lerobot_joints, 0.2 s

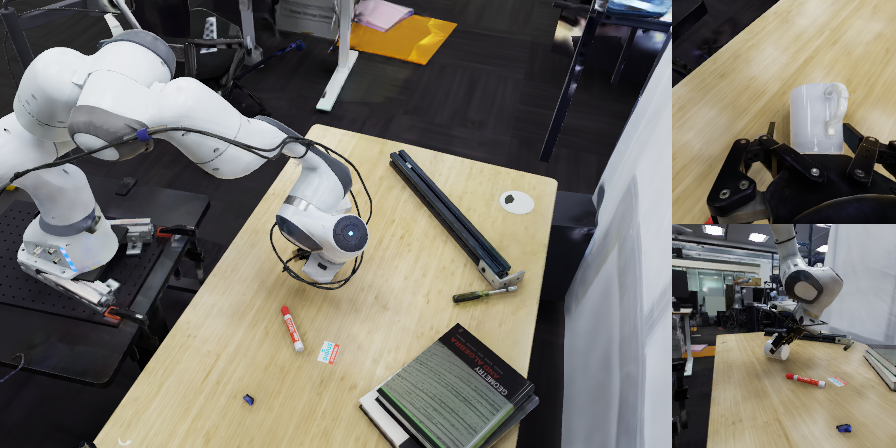R joints -23 44 27 -110 18 131 45, 523 140 39, -30 53 -79, 87 49 0, 88. Camera 756 -743 1061, -15 69 -71, 98 21 0
{"j1.pos": -23.0, "j2.pos": 43.9, "j3.pos": 27.1, "j4.pos": -110.1, "j5.pos": 18.2, "j6.pos": 130.9, "j7.pos": 44.9, "grip.pos": 100}

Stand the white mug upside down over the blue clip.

{"j1.pos": -25.2, "j2.pos": 51.7, "j3.pos": 27.8, "j4.pos": -101.5, "j5.pos": 21.0, "j6.pos": 121.9, "j7.pos": 41.8, "grip.pos": 100}
